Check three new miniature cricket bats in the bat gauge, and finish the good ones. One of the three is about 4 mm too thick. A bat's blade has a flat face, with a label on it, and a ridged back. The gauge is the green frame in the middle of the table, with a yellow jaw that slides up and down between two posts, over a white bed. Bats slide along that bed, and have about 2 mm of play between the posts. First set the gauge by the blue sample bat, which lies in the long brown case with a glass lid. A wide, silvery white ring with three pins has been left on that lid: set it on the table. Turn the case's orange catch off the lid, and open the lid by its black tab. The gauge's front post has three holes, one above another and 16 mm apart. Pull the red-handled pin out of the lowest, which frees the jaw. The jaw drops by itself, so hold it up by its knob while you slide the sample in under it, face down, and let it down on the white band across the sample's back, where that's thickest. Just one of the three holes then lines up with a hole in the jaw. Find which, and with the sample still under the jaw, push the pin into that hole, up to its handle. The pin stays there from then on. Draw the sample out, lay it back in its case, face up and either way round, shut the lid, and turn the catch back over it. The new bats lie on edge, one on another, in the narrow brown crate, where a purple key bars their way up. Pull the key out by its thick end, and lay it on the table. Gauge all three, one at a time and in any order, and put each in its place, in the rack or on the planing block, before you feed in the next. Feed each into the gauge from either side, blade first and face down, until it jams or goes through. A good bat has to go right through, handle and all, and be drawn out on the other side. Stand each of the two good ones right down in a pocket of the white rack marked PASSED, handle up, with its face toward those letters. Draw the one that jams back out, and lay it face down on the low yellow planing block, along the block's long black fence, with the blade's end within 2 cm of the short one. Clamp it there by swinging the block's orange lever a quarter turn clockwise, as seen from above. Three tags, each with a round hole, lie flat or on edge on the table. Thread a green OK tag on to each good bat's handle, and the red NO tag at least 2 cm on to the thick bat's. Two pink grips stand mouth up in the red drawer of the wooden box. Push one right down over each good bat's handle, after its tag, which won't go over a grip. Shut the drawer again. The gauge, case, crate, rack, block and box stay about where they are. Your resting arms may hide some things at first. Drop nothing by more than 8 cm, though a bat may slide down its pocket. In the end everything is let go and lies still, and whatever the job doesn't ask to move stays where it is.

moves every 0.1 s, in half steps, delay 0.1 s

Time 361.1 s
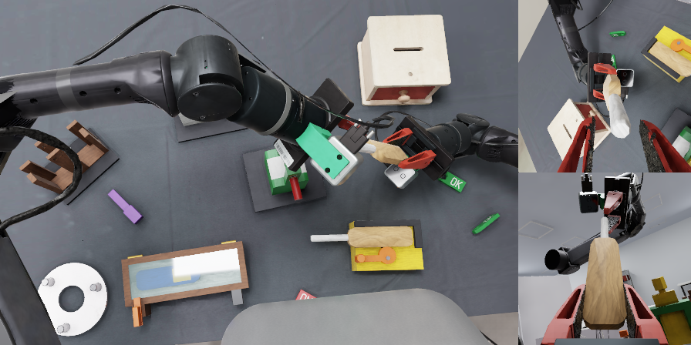C577 R552669298423445467446528579038 L531643294571570494441554440032

L507506495
L507506495
L507506495
L507506495
L507506495
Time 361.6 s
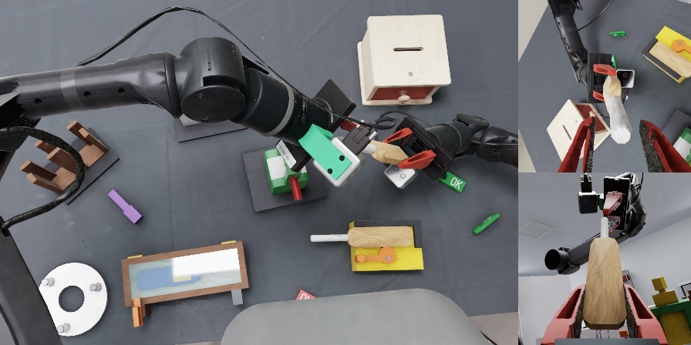C577 R552669298423445467446528579038 L532643294571570494441554440032

L507506495
L507508495
L507508495
L505506494
L505504494
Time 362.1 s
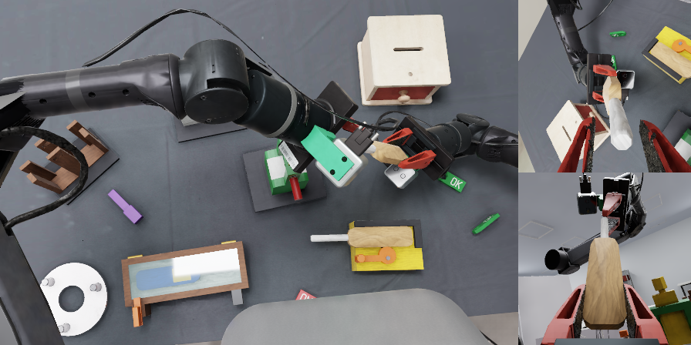C577 R552669298423445467446528579038 L532644294571570494441554440032

L502502496498502500469
L502502496498502500469
L502502498498500500483
L502502498498500500489
L502502498500500500489
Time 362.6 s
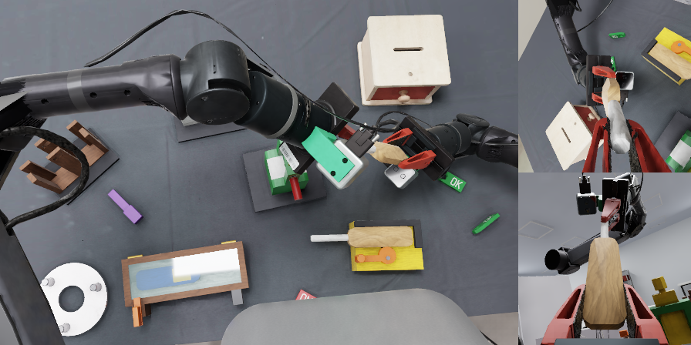C577 R552670298423445467446528579038 L533645293571570493441554440012

L502502498500500500489
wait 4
R500500502500500500519
R500500500500500500519
R498500500500500500517
L498498502
L498498502
L498498502
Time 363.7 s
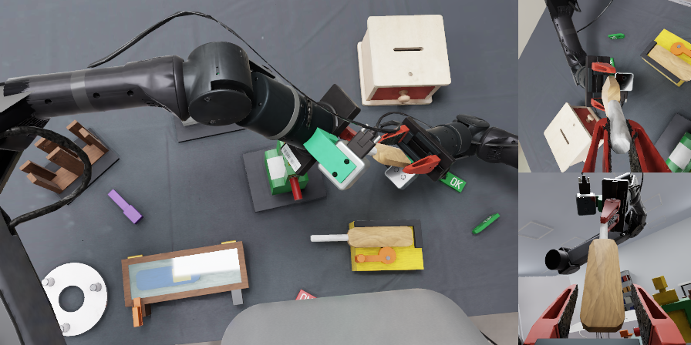C577 R552670298423445467446528579056 L533645293571570493441553440012

L498498502
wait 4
R513510507
R537528517
R542534520
R525522510
R506510499
R500504496
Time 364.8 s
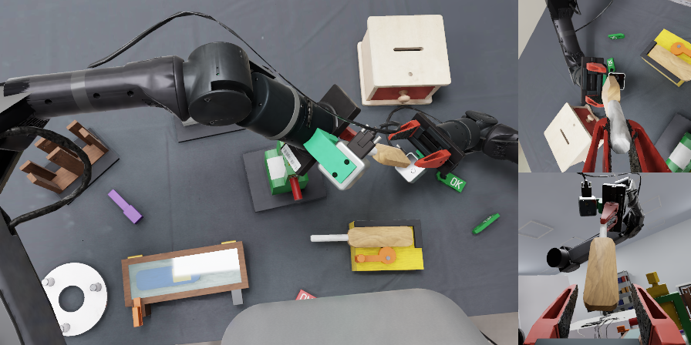C577 R558673301424444467446527580056 L533645293571570493441554440012

R500504496
R500504496
R500502496
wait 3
L484486503498498504490
L447452503491490515490
L404404497485482527490
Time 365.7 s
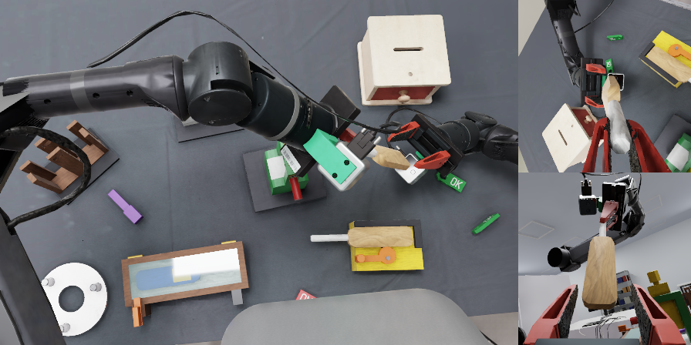C577 R558674300424444467446528579056 L532644292569572491440550438012

L382364491487478529490
L389356480490480523490
L425390481495486514490
L465442493500492504490
L488480501
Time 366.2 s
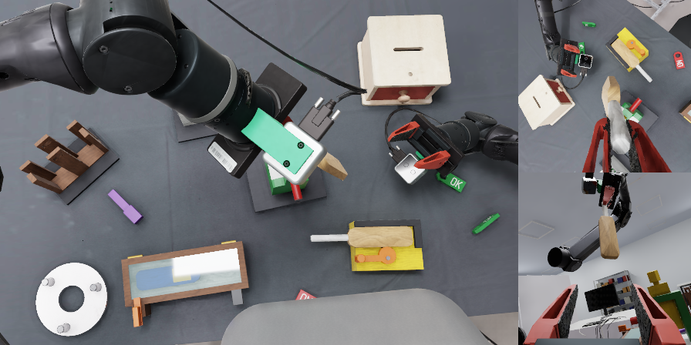C577 R558674300424444467446528579056 L511620286556582489440531426012

L496496502
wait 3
L492504517498494502490
L472522564495476508490
L441548619489454515490
L405580654482436522490
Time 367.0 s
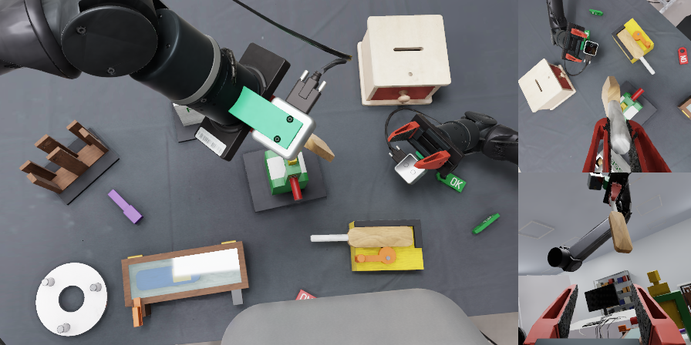C577 R558674300424444467446528579056 L505620295554584495450527418012

L377610661477424528490
L358630644473420530490
L357632611471426529490
L377616573476438526490
L422580537482462516490
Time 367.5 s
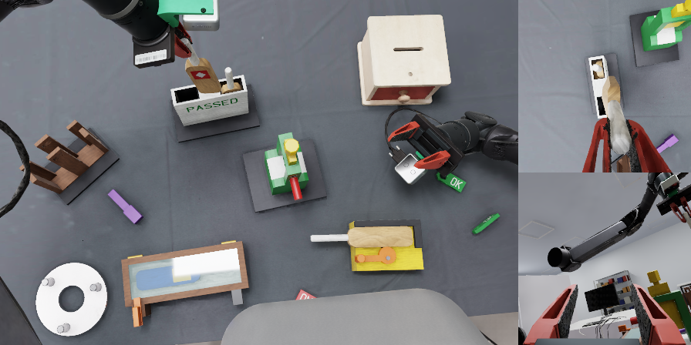C577 R558674300424444467446528579056 L472645329530595506509504400012

L471540511491486507490
L498510502
L506500501
hold
hold
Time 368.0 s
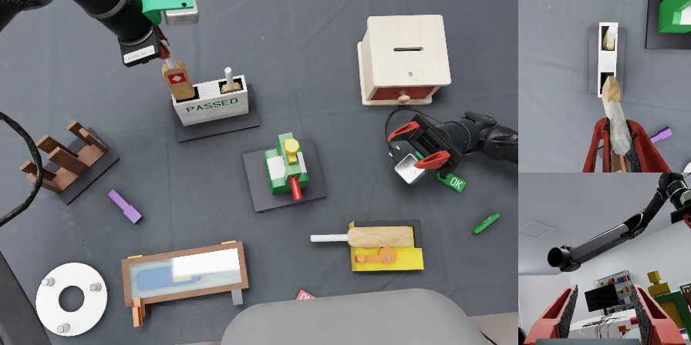C577 R558674300424444467446528579056 L465653332525597504521498402012

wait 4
L500502502
L499504506
L501506508
L501508508500502502490
L502516502
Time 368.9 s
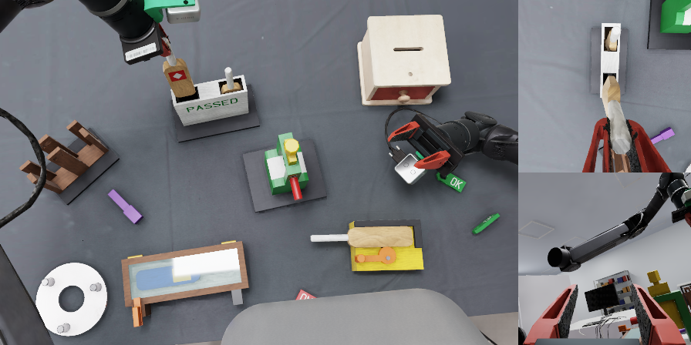C577 R558674300424444467446528579056 L466653333524597504520499402012

L502524498
L500530498
L498530498
L498532496
L500534496
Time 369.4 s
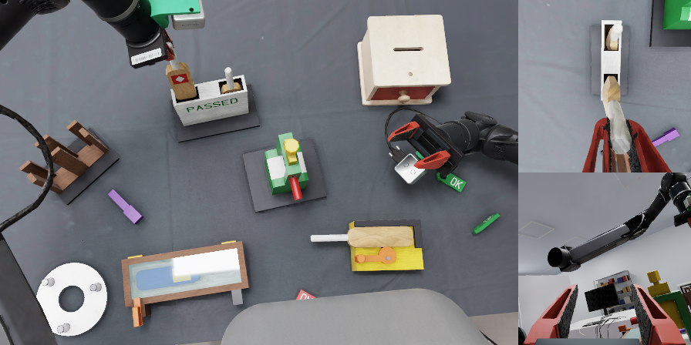C577 R558674300424444467446528579056 L466657333523597504519500402012

L496536496
L496536496
L496526496
L496526498
L498530500
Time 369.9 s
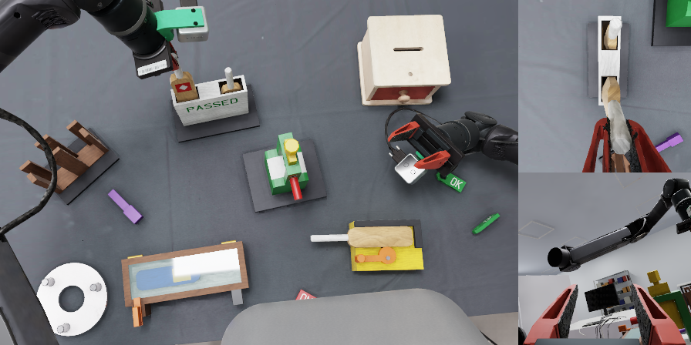C577 R558674300424444467446528579056 L467664333523597504519499402012

L498536498
L496538498
L496538500
L496536500
L498526500
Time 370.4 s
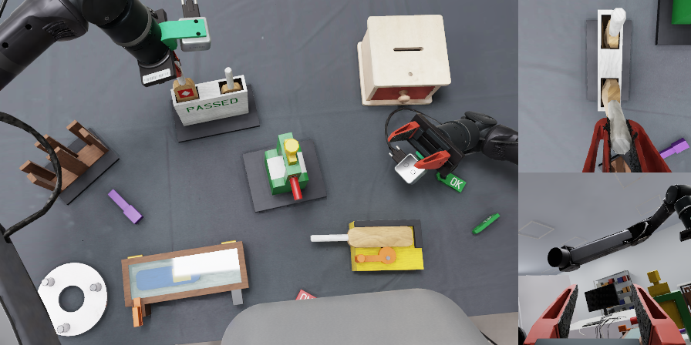C577 R558674300424444467446528579056 L467671333523597504519499402012

L498526498
L498530498
L496536500
L496538500
L498536500
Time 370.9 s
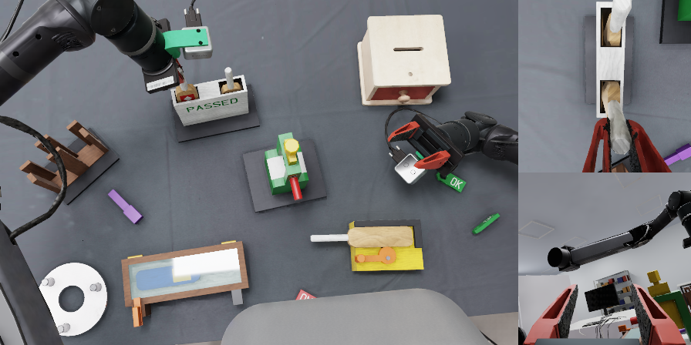C577 R558674300424444467446528579056 L466677333523597504519499402012

L498524500
L498516498
L498514500
L498514500
L498512500
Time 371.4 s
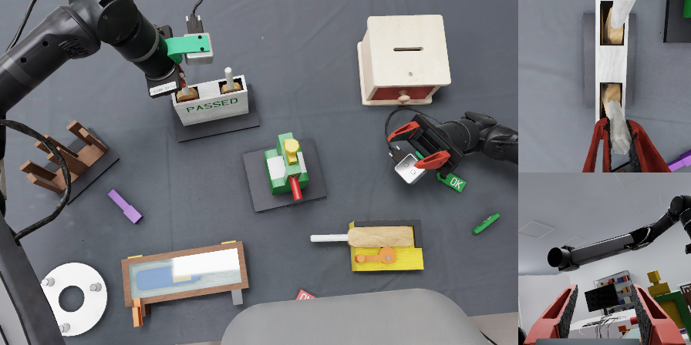C577 R558674300424444467446528579056 L466682333523597504519499402012

L498508500
L498506500
L498504500
hold
L498502500500498498521
L498502500500500498521
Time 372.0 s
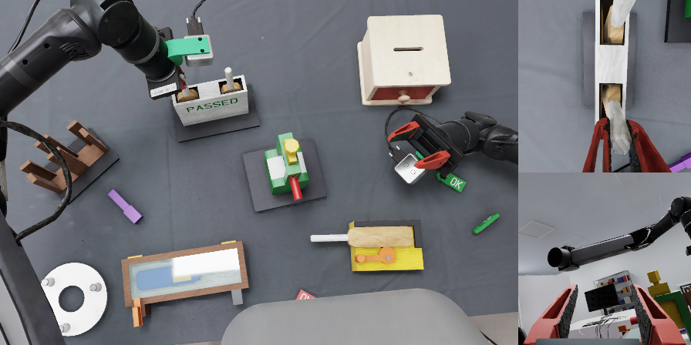C577 R558674300424444467446528579056 L466683333523597504519499402014

L498502500500500500516
hold
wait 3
L498488498
L496476498
L492468499
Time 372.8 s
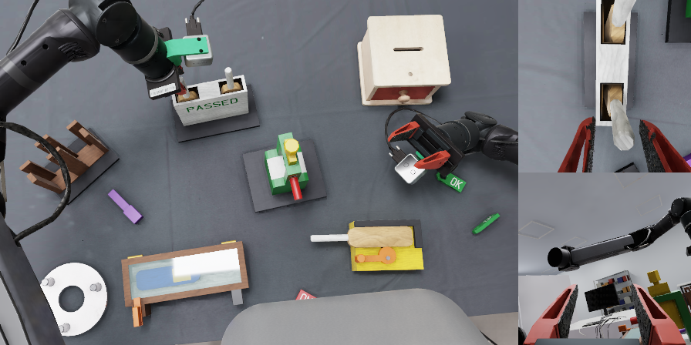C577 R558674300424444467446528579056 L466683333524597504519499402031

L490462503
L490460503
L492466501
L496466504
L500464502
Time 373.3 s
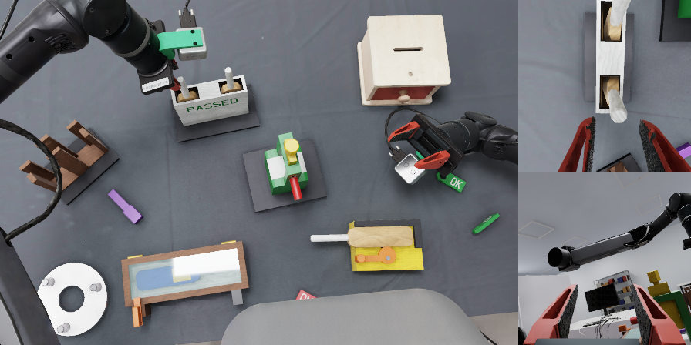C577 R558674300424444467446528579056 L465676332524597503520499402031

L500474502
L500484504
L500492502
L502494500
L500494500
L500494502
L500494502
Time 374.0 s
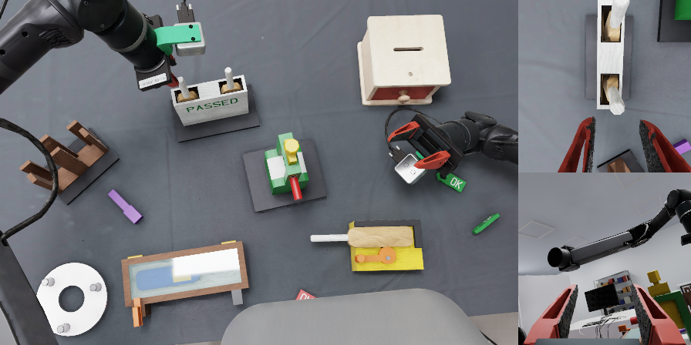C577 R558674300424444467446528579056 L465673332524597504520499402031

L502496500
hold
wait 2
R500504498502502496500
R503510492511506491500
R506520482526510484500
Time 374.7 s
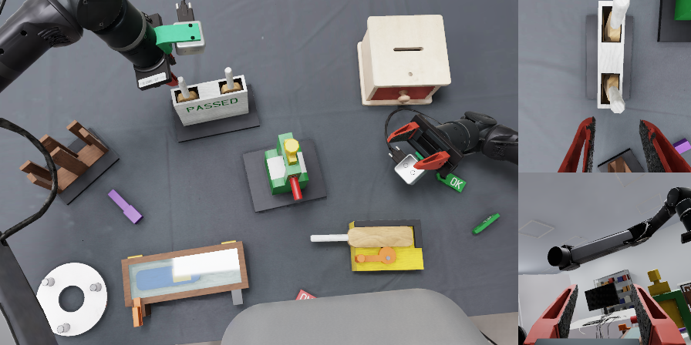C577 R558674300423446466446527580056 L465673332524597504520499402031

R514530477538514477500
R523542472551518473500
R535548471563520468500
R545556472573520467500
R557558475584518466500
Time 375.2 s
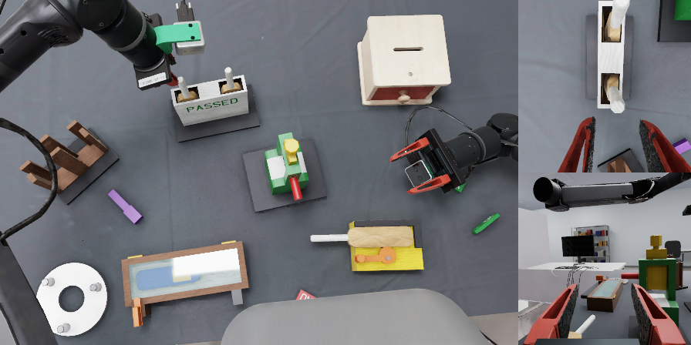C577 R561686292410480462461500592056 L465673332524597504520499402031

R568560480590514464500
R577554489593510466500
R582548500595506469500
R584536506595502469500
R581524512591498470500
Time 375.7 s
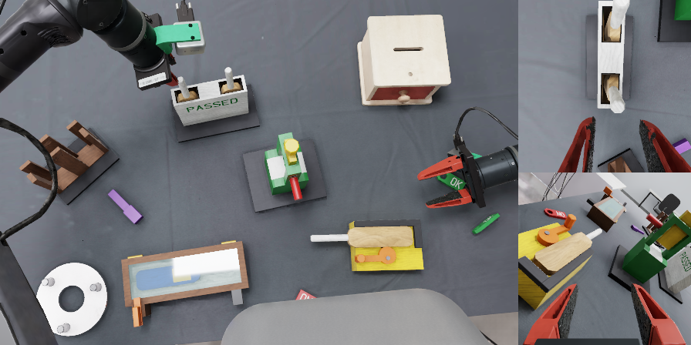C577 R577702288409535476459440568056 L465673332524597504520499402031

R577510515583494472500
R567502518573494475500
R555494517560494479500
R541492512546494484500
R523490508527496490500
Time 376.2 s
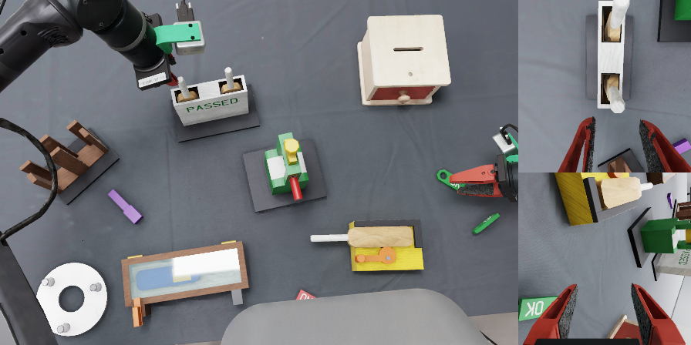C577 R592705291421561502441422518056 L465673332524597504520499402031

R510492505510500497500
R502494504
R500496504
R500498504
R502498504
R502498504
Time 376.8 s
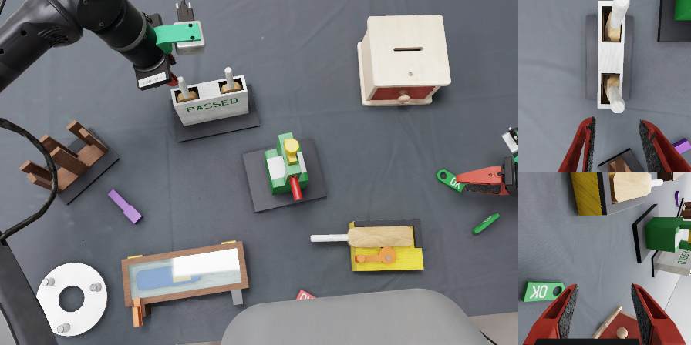C577 R594704292422563506438422512056 L465673332524597504520499402031

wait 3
R500502500502498498500
R502508496507494495500
R507518493513488489500
R509528489520482484500
R513534487524476480500
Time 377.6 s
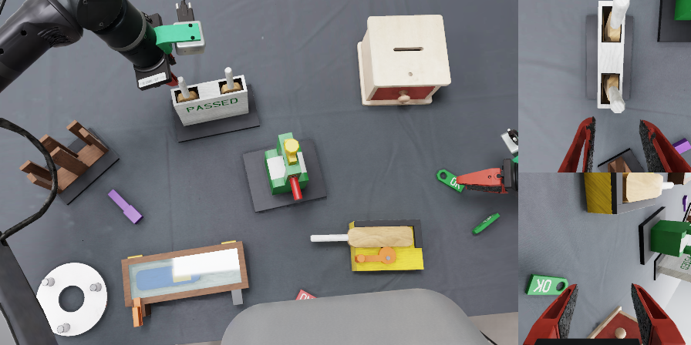C577 R595706292426566507434425502056 L465673332524597504520499402031

R515538487528472478500
R517542488532468475500
R517542488535464473500
R517538492535462473500
R518534498537462473500
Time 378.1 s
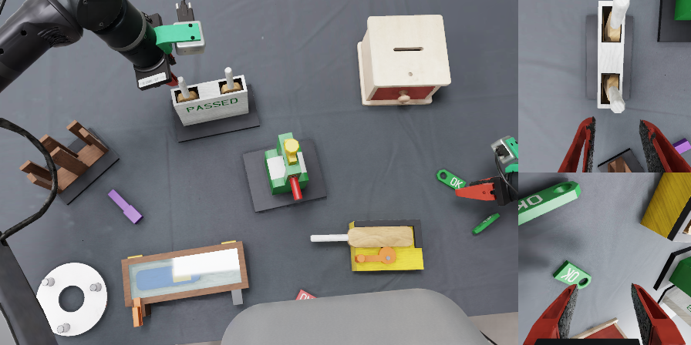C577 R600715291439579511424447462056 L465673332524597504520499402031

R516530501536462475500
R512526503534464477500
R511522507532466477500
R507516507530468481500
R503512506528470484500
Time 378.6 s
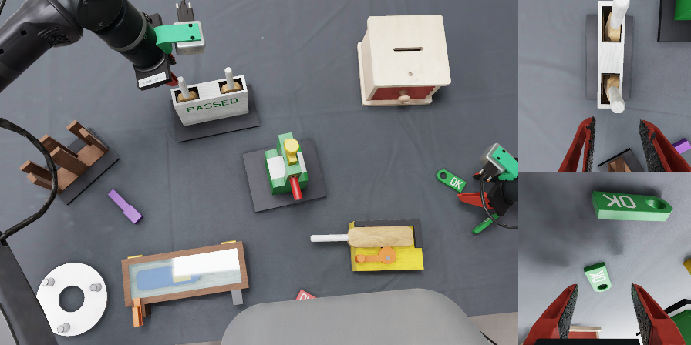C577 R605721294453586521434482427056 L465673332524597504520499402031

R502510504521476486500
R500508502515484489500
R498506500509490495500
R498504496
R498504496
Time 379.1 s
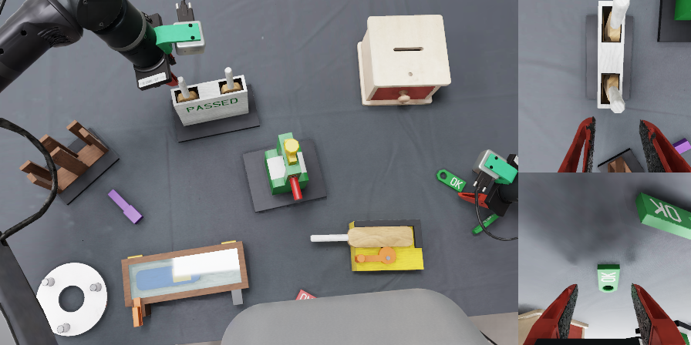C577 R605722296457586528445500416056 L465673332524597504520499402031

R499504494
R499504494
R499504494
R500504496
hold
hold
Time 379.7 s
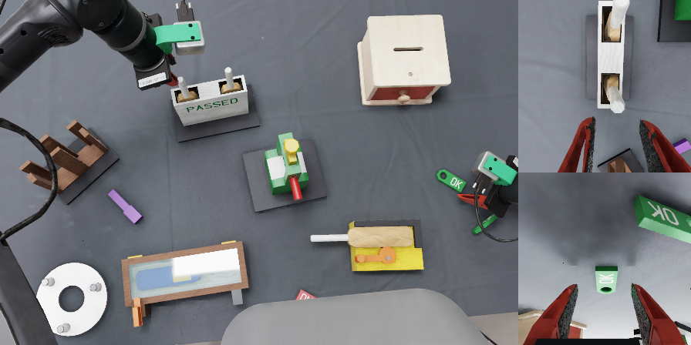C577 R605722295457586527446500416056 L465673332524597504520499402031

hold
hold
R496508500500498500489
R494516499500498500489
R490524503498498500494
R485526507
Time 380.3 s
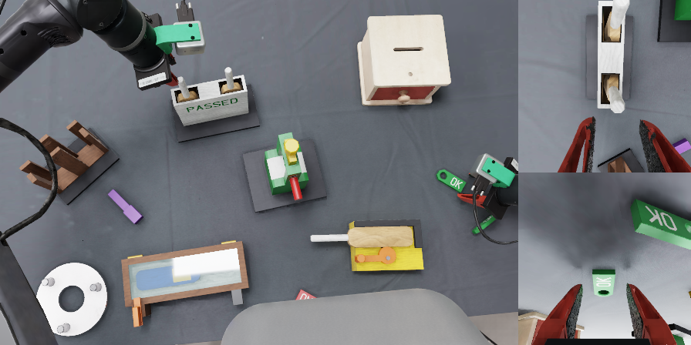C577 R605724294457586527447500415046 L465673332524597504520499402031

R485526509
R489518505
R492512503
R493510505
R496510504
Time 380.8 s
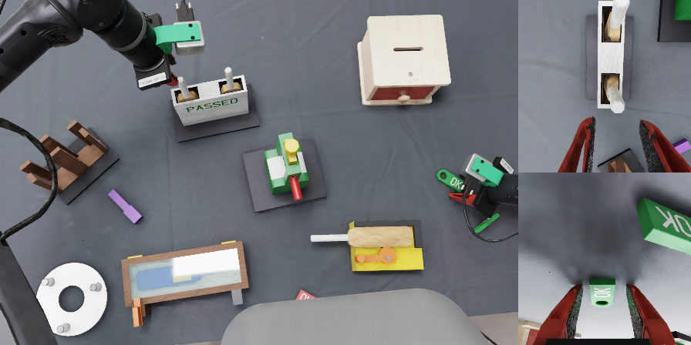C577 R602728296457586526448499415046 L465673332524597504520499402031

R496508504
R498508500
R498508500
R498508498498502498460
R498508498498502498460
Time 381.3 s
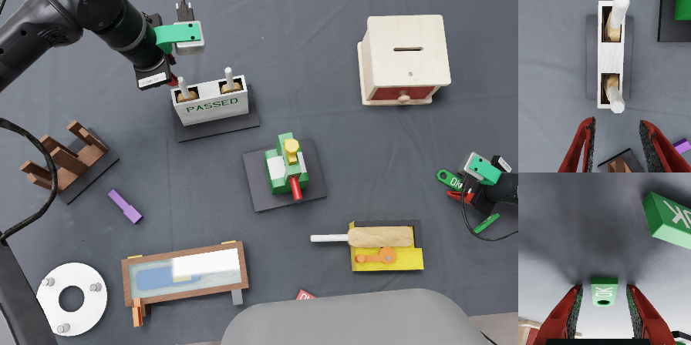C577 R601728297456586527447500415039 L465673332524597504520499402031

R500508496498498498469
R502508496498498498477
R502508496498500498477
R502506496498500498477
R502494496
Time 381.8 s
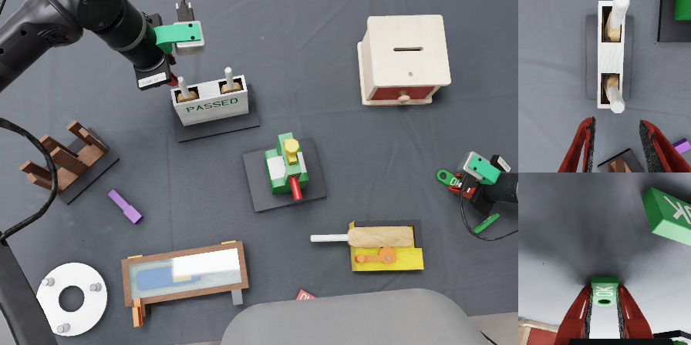C577 R601728297456586527447500415024 L465673332524597504520499402031

R502482496
R504472498
R502466502
R503460508
R501462508
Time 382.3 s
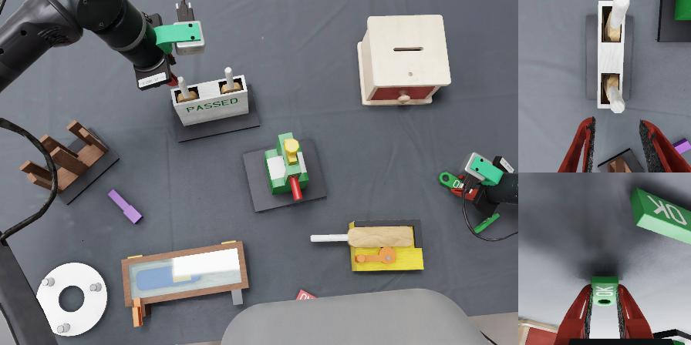C577 R602726295458587525447498415024 L465673332524597504520499402031

R501474508
R501484506
R500490504
R500490504
R499492506
R501492506
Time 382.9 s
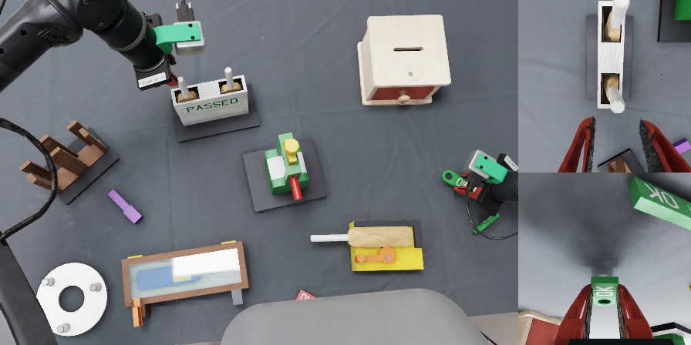C577 R602723296458587525447499415024 L465673332524597504520499402031

R500494504
R500496502
hold
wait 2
L501498506498494498500
L510492521493480489500
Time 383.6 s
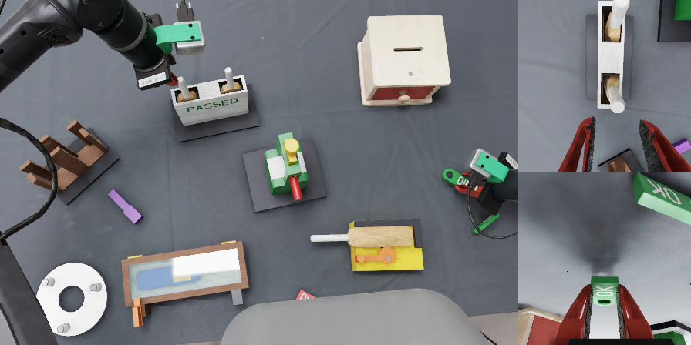C577 R602722296458587526447499415024 L464673332524597504520499402031

L518484540488464481500
L531478553484456474500
L535474555484456472500
L534474549488462477500
L527482535493474485500
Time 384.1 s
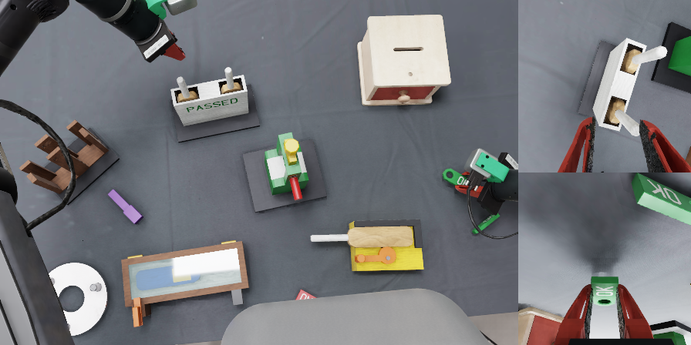C577 R602722296458587526447499415024 L467668342540591503549481415031

L519490516497490492500
L510496505
L504500502
hold
hold
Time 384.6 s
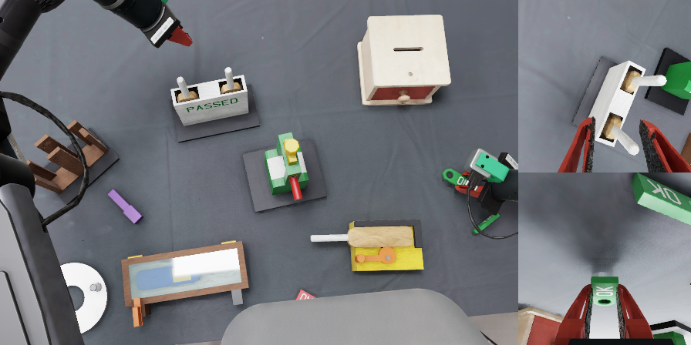C577 R602722296458587526447499415024 L470666346545589504555476420031

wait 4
R493498507
R475494528500498504490
R447488555499496506490
R414480582501492508490
R380464601501488510490
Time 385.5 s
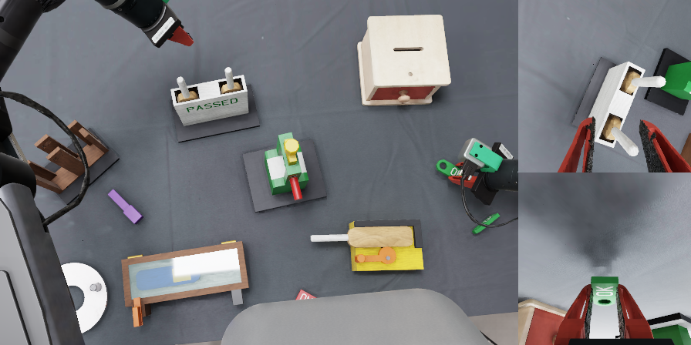C577 R596720303455586525448498415024 L470666346545589504554476419031

R355444611499486510490
R333422611501482510490
R318404602501478510490
R313390585501476508490
R313380565502474504490
